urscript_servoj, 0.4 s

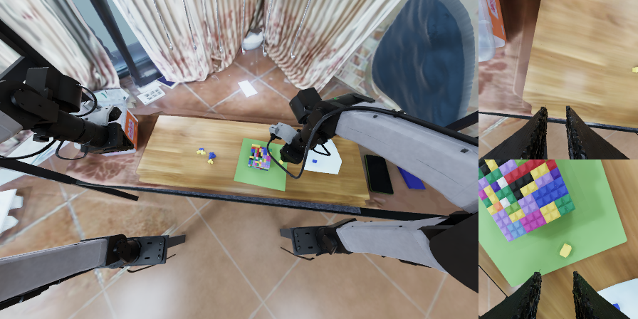R joints 17 91 64 -59 -6 -31, 272 -209 80, 5 13 -99, 74 -67 -5, 31. L joints 4 86 71 -63 8 -3, 305 311 135, 22 -13 -97, 9 -98 15, 20. Camera 60 -23 555, 40 -4 -92, -5 -100 2
servoj([0.2922, 1.5836, 1.1225, -1.0211, -0.1102, -0.5481]) # right
rq_move(170) # right
servoj([0.0727, 1.4985, 1.2413, -1.0980, 0.1386, -0.0552]) # left
rq_move(201) # left

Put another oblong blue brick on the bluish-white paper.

servoj([0.4895, 1.6034, 1.2080, -0.9469, -0.0139, -0.0741]) # right
rq_move(167) # right
rq_move(200) # left
